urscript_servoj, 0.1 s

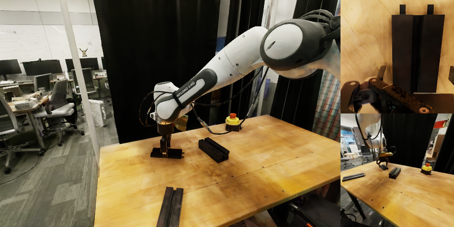R joints -9 48 23 -86 -21 129 -27, 698 120 15, -2 0 -100, -73 68 2, 85. Camera 94 485 488, 78 -51 -35, -56 -83 -4
servoj([-0.1504, 0.8341, 0.3985, -1.5057, -0.3697, 2.2477, -0.4630])
rq_move(0)

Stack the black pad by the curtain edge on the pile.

servoj([-0.1485, 0.8386, 0.3948, -1.5126, -0.3873, 2.2759, -0.4566])
